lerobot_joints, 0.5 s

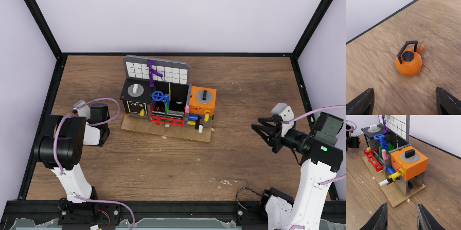R joints -29 46 49 -57 -63 -51, 215 -244 268, 66 66 -37, 71 -71 1, 27. L joints -5 104 33 28 -42 -29, 366 393 31, 59 62 -51, 70 -71 -5, 62. Camera -178 25 979, 51 -1 -86, 0 -100 1
{"right_j1.pos": -29.1, "right_j2.pos": 46.2, "right_j3.pos": 49.4, "right_j4.pos": -57.4, "right_j5.pos": -62.9, "right_j6.pos": -51.4, "right_grip.pos": 28, "left_j1.pos": -4.7, "left_j2.pos": 103.9, "left_j3.pos": 32.5, "left_j4.pos": 27.6, "left_j5.pos": -41.6, "left_j6.pos": -28.8, "left_grip.pos": 64}

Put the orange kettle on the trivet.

{"right_j1.pos": -29.1, "right_j2.pos": 46.2, "right_j3.pos": 49.4, "right_j4.pos": -57.4, "right_j5.pos": -62.9, "right_j6.pos": -51.4, "right_grip.pos": 29, "left_j1.pos": -4.4, "left_j2.pos": 103.7, "left_j3.pos": 33.3, "left_j4.pos": 29.0, "left_j5.pos": -40.5, "left_j6.pos": -29.7, "left_grip.pos": 64}
